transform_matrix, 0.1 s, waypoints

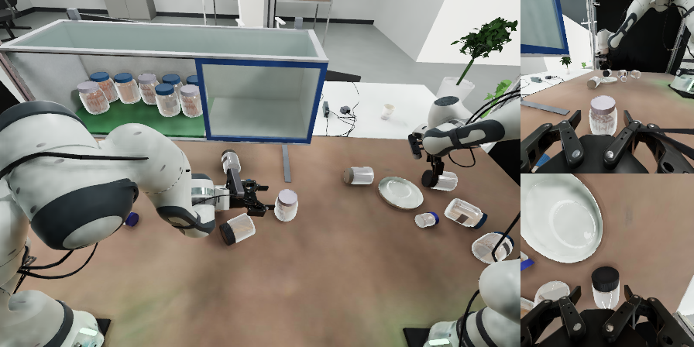R 640 -724 105, 3 -37 -93, 98 -16 9, 88. L 433 -18 126, 26 -93 -25, -96 -27 0, 88. Camera -144 34 822, 71 -1 -71, 2 -100 3
right matrix: 0.180 0.983 0.029 0.640 0.917 -0.157 -0.368 -0.724 -0.357 0.093 -0.929 0.105; gripper: 0.088
left matrix: 0.069 -0.964 0.256 0.433 -0.236 -0.265 -0.935 -0.018 0.969 0.004 -0.246 0.126; gripper: 0.088

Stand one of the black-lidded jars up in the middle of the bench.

right matrix: 0.189 0.981 0.035 0.644 0.918 -0.164 -0.360 -0.739 -0.347 0.101 -0.932 0.062
left matrix: 0.074 -0.962 0.263 0.450 -0.245 -0.274 -0.930 -0.066 0.967 0.004 -0.256 0.111
